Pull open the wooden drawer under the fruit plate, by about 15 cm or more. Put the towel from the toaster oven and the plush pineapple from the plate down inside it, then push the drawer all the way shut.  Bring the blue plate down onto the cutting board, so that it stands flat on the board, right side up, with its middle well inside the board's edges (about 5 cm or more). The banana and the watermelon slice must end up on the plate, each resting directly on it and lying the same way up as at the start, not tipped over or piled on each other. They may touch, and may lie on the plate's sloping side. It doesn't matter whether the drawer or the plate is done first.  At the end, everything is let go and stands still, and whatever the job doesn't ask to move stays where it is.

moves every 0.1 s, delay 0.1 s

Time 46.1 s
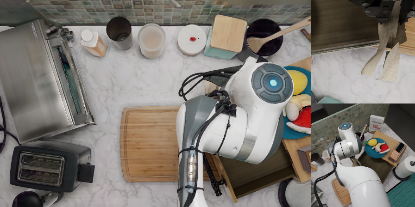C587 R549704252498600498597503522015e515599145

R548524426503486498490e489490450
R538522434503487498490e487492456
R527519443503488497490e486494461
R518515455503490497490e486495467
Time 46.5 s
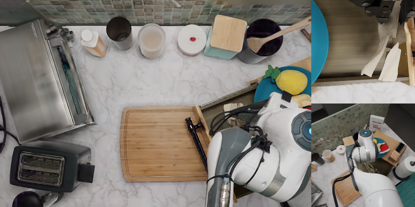C587 R564709234497600498595504531015e514597135

R509512467503492497490e487497473
R503508479503494497490e489497479
R500506486503495497490
R499505490502495497490
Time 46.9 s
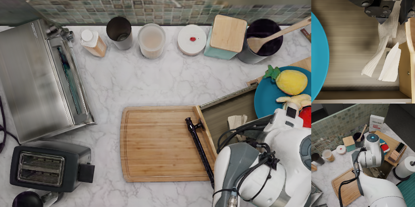C587 R567711228497600498594503534015e513597132

R500504491502496497490
R501504491502496497490
R501504491502496497490
R500505491502497498490
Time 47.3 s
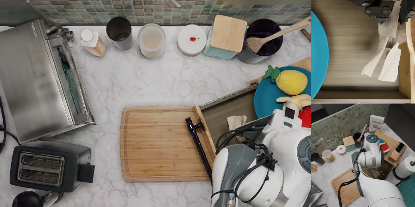C587 R567711228498600499593502536015e512596131

R498504492
R498504494
R499502497
hold
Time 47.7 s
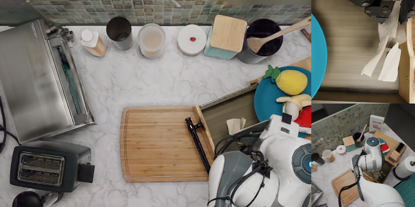C587 R567712225500600500592500538015e511596128

hold
R501501502
R501501502
R501501502
R501501502
R501501502
R501501502
R501501502
R501500502
R501511502
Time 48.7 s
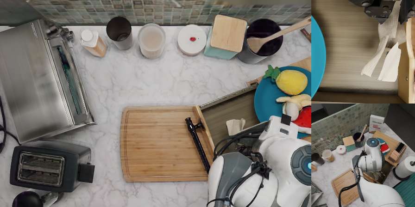C587 R567712225500600500592500538015e511596128

R501521502
R500532501
R499540499
R498544498
